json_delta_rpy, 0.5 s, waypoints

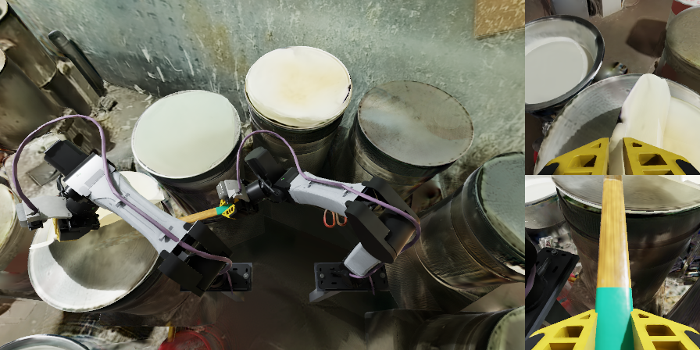R 163 165 941, -28 84 -46, 95 32 0, 18. L 55 498 1091, -45 68 -57, 83 55 0, 9. Camera -122 45 1694, 46 2 -89, 0 -100 -2

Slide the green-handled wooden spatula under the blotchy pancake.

{"right": {"position": {"x": -3.6, "y": 108.8, "z": -4.8}, "rotation": {"roll": 0.1, "pitch": 0.6, "yaw": 6.3}, "grip": 0.00}, "left": {"position": {"x": -0.1, "y": -0.1, "z": 0.2}, "rotation": {"roll": -0.1, "pitch": 0.1, "yaw": -0.1}, "grip": 0.00}}
